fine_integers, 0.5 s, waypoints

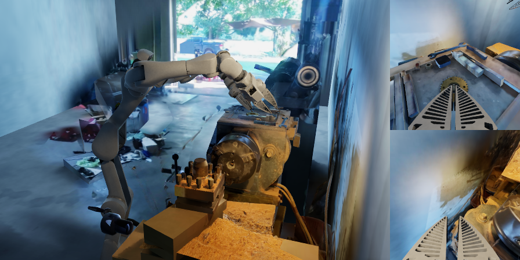R 670 -362 470, 64 39 -66, -71 -3 -71, 24. L 606 124 329, 54 -59 -60, -73 -68 2, 5. Base. Camera 453 -1864 905, -8 94 -34, 100 9 0
66965,-36222,47020,-17944,14680,-3544,2365,60598,12393,32919,23119,-9895,11524,455,0,0,0

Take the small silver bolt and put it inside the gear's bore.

66960,-36239,47029,-17938,14691,-3569,2442,61139,11956,32647,23123,-9876,11533,52,-20,3,-3
